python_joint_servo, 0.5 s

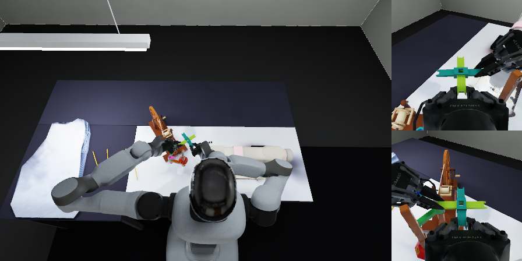R joints -21 61 -41 130 97 -39 73, 409 81 249, 62 45 -64, 58 -81 0, 19. L joints 148 1 -92 -129 -69 26 11, 412 142 253, 48 -61 -64, -81 -58 -5, 19. Camera -170 42 1427, 50 1 -87, 1 -100 0
right.servo_j([-0.362, 1.066, -0.720, 2.273, 1.699, -0.689, 1.270])
right.gripper.move(0.019)
left.servo_j([2.585, 0.020, -1.608, -2.247, -1.198, 0.450, 0.185])
left.gripper.move(0.019)

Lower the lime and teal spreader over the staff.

right.gripper.move(0.000)
left.servo_j([2.586, 0.020, -1.609, -2.247, -1.198, 0.450, 0.185])
left.gripper.move(0.032)
